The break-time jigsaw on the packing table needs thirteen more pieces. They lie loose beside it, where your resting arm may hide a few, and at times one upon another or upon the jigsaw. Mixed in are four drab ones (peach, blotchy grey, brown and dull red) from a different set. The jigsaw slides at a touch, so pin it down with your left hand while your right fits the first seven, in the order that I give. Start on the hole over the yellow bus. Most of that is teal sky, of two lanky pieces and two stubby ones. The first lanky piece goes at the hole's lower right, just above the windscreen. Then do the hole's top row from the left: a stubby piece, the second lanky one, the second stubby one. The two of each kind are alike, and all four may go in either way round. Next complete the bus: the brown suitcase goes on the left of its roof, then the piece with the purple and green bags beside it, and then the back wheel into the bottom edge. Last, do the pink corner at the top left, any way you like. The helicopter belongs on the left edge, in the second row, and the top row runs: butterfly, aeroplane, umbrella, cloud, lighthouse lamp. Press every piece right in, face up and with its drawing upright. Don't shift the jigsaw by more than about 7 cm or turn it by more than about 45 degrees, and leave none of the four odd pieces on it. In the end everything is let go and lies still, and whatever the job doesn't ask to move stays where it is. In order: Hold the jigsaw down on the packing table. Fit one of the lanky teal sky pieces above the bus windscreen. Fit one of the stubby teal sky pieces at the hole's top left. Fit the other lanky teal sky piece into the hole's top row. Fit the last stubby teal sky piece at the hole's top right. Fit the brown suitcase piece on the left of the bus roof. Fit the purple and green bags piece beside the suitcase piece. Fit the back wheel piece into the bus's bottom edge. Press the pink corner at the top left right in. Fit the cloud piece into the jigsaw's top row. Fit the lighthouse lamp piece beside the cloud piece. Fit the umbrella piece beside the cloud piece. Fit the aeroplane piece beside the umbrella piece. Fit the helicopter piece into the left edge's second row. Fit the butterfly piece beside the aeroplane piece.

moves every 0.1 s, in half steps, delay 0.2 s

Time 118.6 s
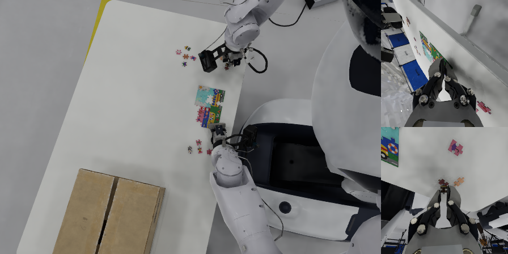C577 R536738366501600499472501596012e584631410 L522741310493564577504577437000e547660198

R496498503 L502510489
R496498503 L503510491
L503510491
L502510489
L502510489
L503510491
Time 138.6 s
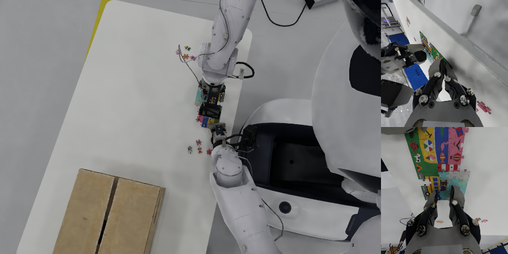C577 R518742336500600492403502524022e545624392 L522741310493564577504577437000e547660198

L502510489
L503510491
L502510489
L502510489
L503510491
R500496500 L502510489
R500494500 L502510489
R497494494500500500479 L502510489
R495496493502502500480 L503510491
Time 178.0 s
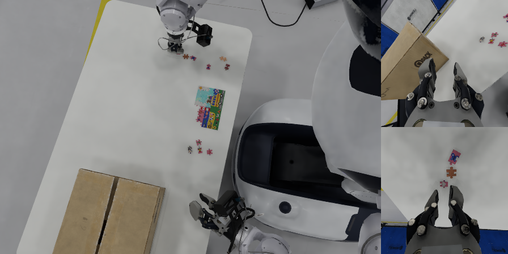C577 R486738381499600502486502401023e532609382 L497712237417530547556542571041e571633163

L431504412531450477500
L432504430527456481500
L450506453518468487500
L465502473511480492500
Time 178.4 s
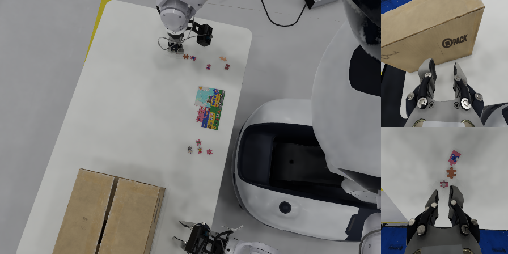C577 R487738381500600502486502401023e532609382 L484714220410537523531516594041e573632162

L482500491506492497500
L491498497
hold
hold
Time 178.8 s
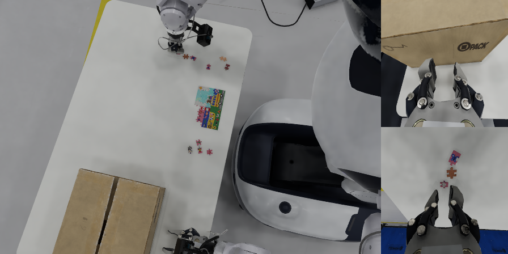C577 R487738381500600502486502401023e532609382 L481714217410539520526512596041e574633163

hold
R502512498
R502522498
R502522498
R499516496
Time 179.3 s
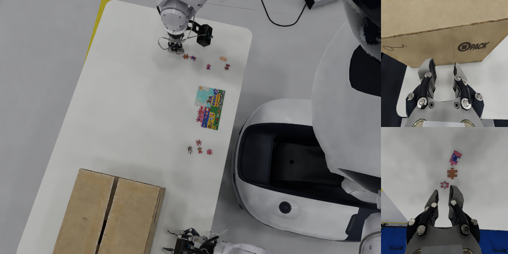C577 R487740381500600502486502401023e532610381 L481714217410539520526512596041e574634163

R499510496
R501508496
R501504496498500500489
R499504496500500500489
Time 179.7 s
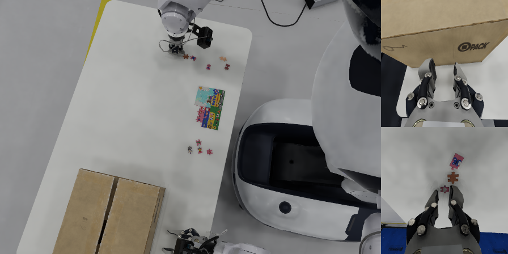C577 R487742381500600502486502401023e532613381 L481714217410539520526512596041e574634163

R500504498500500500493
R502502500
R504502499
hold
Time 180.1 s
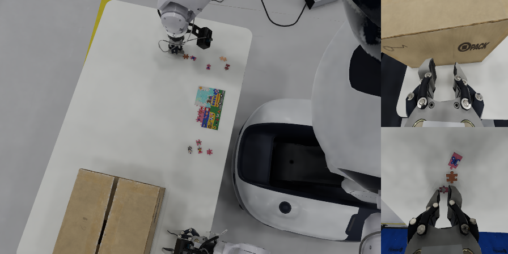C577 R487742381500600502486501401017e532613380 L481714217410539520526512596041e574634163

R502500500500498500506
R500498500
R500492500
R500484500
R498476502
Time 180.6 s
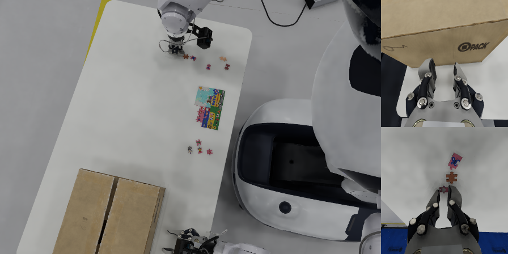C577 R487741380500600501487501401017e532611381 L481714217410539520526512596041e574634163

R497474505
R495484505
R495494505
R496498503
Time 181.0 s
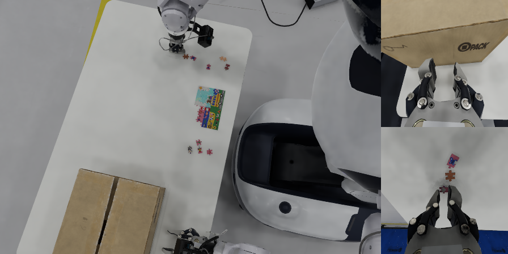C577 R487738380500600501487501401017e532609382 L481714217410539520526512596041e574634163

R498498502
R498498502
R498498502
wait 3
R504496487500512500500
R508494472500524500500
R518492432498550500500
R525492405498572500500
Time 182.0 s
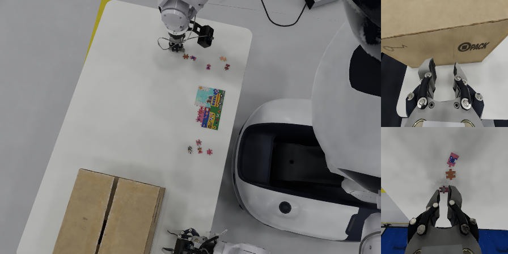C577 R488737377500600503471503404017e533608383 L481714217410539520526512596041e574634163

R532494385496574501500
R534498385496576501500
R540504384494578499500
R539508386494578499500
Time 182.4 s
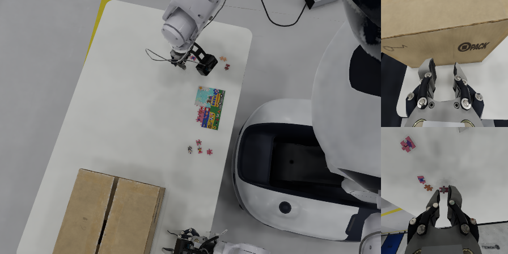C577 R493736360499600504428502430017e534611384 L481714217410539520526512596041e574634163

R541512388495578497500
R541512388495576497500
R539514390498572498500
R537518399498568498500
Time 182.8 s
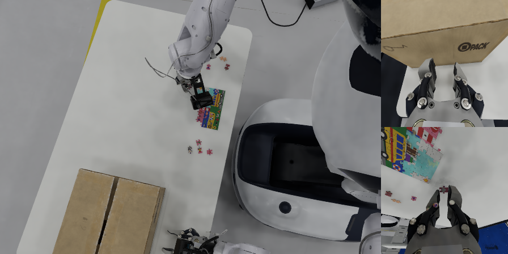C577 R500737336501600502400501491017e536622382 L481714217410539520526512596041e574634163

R528518425498546498500e512554472
R519516454498528498500e513542482
R511516478498516498500
R506512489
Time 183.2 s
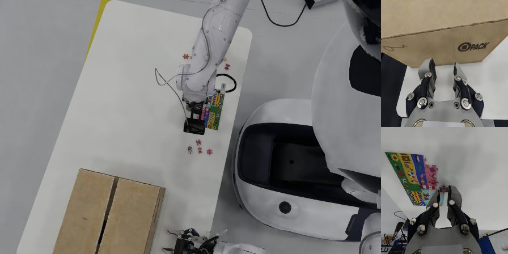C577 R504740325501600501402501521017e537629377 L481714217410539520526512596041e574634163

R501506494
R501502494
R501500494
R501500494
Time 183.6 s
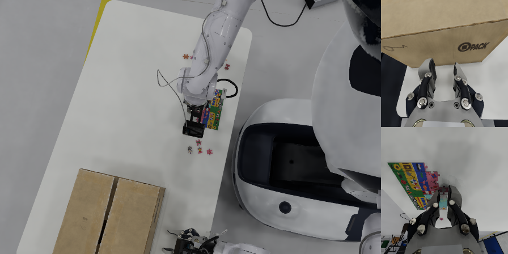C577 R505741324502600502403501523017e538631376 L481714217410539520526512596041e574634163

R501500494
R501500494
hold
hold
hold
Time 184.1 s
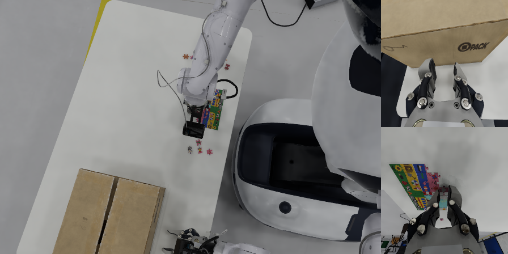C577 R505741323502600501403502522017e538631376 L481714217410539520526512596041e574634163

hold
R500500500500500500514
hold
hold
R500500500500500500492
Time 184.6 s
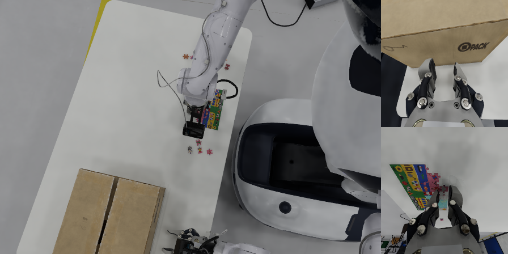C577 R505741323502600501403502523027e538631376 L481714217410539520526512596041e574634163

R500500500500500500490
R500500500500500500493
hold
hold
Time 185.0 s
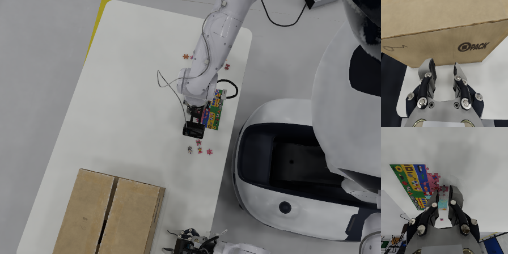C577 R505741323502600501403502523020e537631376 L481714217410539520526512596041e574634163

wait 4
R500496500
R500494500
R497496496500500500480
R495498497500500500480
R495502497500500500490
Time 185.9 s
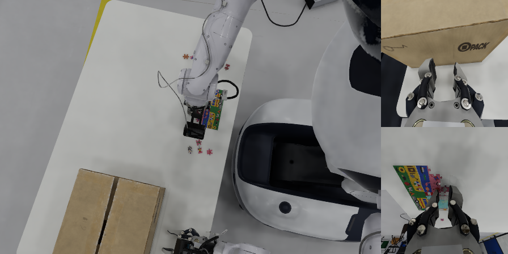C577 R505741322502600500403502522010e537631376 L481714217410539520526512596041e574634163

R498504498
R500506500
R500506502
R503506504
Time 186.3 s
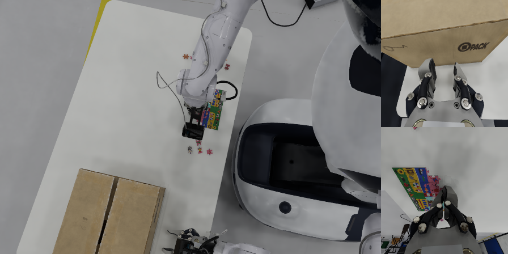C577 R505741322502600500403502523000e537632375 L481714217410539520526512596041e574634163

R507508505
R507506505
R505504503
R505502505
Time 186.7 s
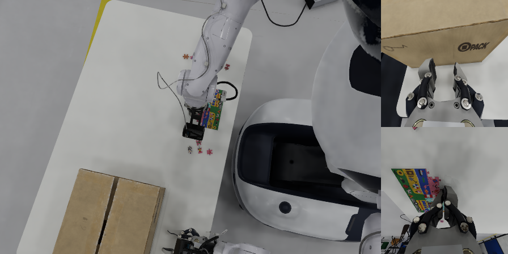C577 R505742322502600500403502523000e537632375 L481714217410539520526512596041e574634163

R505502505
R503504506
R503504506
R503502504
R503502504
R503502504
R503502504
R503502504
R503502504
R503502504
R503502504
R500500502
R498496498
R498490498
R496484499
R495474483500494502519
R493466471500490502519
R497468430498478500515
